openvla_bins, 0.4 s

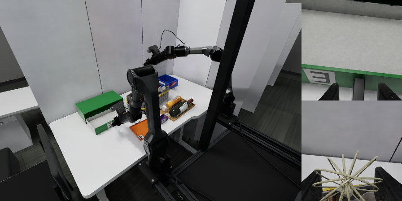R -21 -258 1066, -63 12 77, 67 -42 62, 45. L -197 114 914, -54 20 82, 69 -46 56, 33. Camera 662, 0 -84 -54

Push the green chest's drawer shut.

128 128 128 128 128 128 0 128 130 131 125 132 139 87
